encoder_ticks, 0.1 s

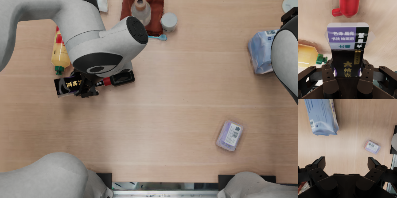R joints 0 -40 0 -153 1 113 44, 335 -244 308, 0 1 -100, -100 -2 0, 85. L joints -115 -39 103 -148 69 98 -40, 330 273 69, -19 61 -77, -96 -30 0, 48. Camera 121 37 900, 19 2 -98, 1 -100 -1
2051,1597,2050,307,2059,3336,2548,85,741,1606,3221,365,2835,3161,1595,48

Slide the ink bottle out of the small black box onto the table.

2051,1597,2050,307,2059,3336,2548,85,1008,1638,3081,269,2879,3234,1683,48
